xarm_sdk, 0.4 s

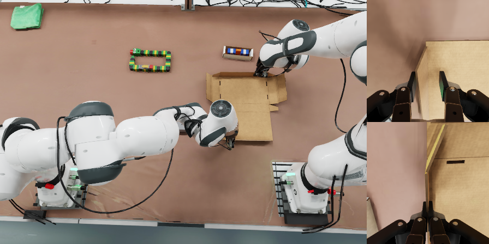R 516 -363 43, 0 21 -98, -100 2 0, 4. L 177 -230 25, 0 -28 -96, 100 -2 0, 36. Camera -142 -15 1094, 35 1 -94, 2 -100 -1
right.set_servo_cartesian([516.0, -362.9, 42.6, -180.0, 11.9, -91.1])
right.set_gripper_position(37)
left.set_servo_cartesian([177.5, -229.7, 24.7, -180.0, 16.3, 89.0])
left.set_gripper_position(347)

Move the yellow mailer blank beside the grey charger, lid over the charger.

right.set_servo_cartesian([516.6, -363.6, 42.9, -180.1, 12.0, -91.2])
right.set_gripper_position(1)
left.set_servo_cartesian([166.7, -217.9, 24.1, -179.3, 15.2, 89.6])
left.set_gripper_position(344)
